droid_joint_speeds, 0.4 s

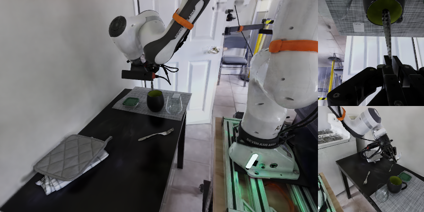R joints 5 -3 -14 -138 -60 123 121, 464 -224 246, -1 -71 -70, 100 -1 0, 10. Camera 182 496 534, 28 -80 -53, -95 -30 -4

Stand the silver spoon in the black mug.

[-0.13, 0.21, -0.06, 0.02, -0.16, 0.23, 0.10, 1.00]
